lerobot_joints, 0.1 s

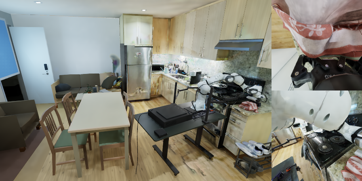R joints -27 51 -8 -76 5 132 -16, 641 -408 2, 4 -6 -100, 31 95 -4, 88. Camera -1745 -1291 899, 42 85 -32, 90 -44 0
{"j1.pos": -26.6, "j2.pos": 51.2, "j3.pos": -7.6, "j4.pos": -76.3, "j5.pos": 4.6, "j6.pos": 132.0, "j7.pos": -16.2, "grip.pos": 100}

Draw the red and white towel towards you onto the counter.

{"j1.pos": -25.2, "j2.pos": 43.0, "j3.pos": -8.7, "j4.pos": -90.1, "j5.pos": 3.1, "j6.pos": 135.3, "j7.pos": -16.4, "grip.pos": 100}
